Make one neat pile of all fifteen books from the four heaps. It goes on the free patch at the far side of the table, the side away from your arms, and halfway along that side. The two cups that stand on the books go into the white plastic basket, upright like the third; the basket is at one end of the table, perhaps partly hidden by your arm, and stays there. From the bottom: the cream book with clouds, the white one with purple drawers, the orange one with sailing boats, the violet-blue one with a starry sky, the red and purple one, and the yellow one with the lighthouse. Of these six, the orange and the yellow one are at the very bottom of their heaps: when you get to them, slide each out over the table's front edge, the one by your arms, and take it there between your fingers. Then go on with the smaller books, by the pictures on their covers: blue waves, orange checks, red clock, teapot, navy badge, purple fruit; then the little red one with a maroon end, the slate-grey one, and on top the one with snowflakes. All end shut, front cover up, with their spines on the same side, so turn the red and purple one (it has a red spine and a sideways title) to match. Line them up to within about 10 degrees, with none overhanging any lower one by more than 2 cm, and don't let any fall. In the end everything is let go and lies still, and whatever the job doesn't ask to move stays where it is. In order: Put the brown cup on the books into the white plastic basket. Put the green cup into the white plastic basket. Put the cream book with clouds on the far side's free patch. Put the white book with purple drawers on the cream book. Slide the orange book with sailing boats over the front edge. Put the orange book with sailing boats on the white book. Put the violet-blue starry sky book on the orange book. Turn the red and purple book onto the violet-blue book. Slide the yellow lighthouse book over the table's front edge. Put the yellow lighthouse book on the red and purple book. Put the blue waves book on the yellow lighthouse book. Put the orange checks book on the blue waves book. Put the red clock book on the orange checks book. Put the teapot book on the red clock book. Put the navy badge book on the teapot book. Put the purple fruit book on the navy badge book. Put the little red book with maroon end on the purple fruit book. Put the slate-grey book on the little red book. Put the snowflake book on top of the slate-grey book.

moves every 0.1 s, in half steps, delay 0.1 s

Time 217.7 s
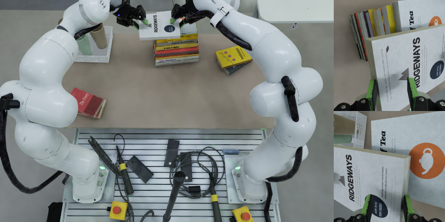C567 R514719460443582509582556513046e594668343 L479719457555582516583445497046e411661331

R524492537500492506500 L576492532500496496500
R525492535500494506500 L576492532500496496500
R521492534500494506500 L571492532
R503492520500496506500 L553492518501498496500
R496496516500496506500 L546496514
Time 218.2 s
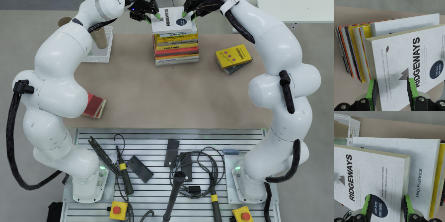C567 R526720469443582507581556517046e596671349 L491719465555582518583444500046e416664340

R495500513500496504500 L545500511501498496500
R501504515500496506500 L551504513
R495500513500496506500 L545502511500498496500
R481502504500496506500 L531502503
R475504497500496504500 L526504499
